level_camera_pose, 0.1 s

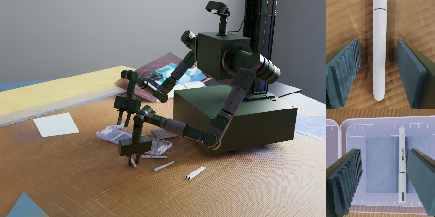R -229 780 1880, -22 91 -36, -85 0 53, 43. L -150 860 1585, -14 93 34, 92 0 39, 34. Camera 876, 0 34 94, 100 0 0
R443695720478591464415500553043 L463715646486593534592500539034

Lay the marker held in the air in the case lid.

R443695720478591464415500553042 L463715646486593534592500539000
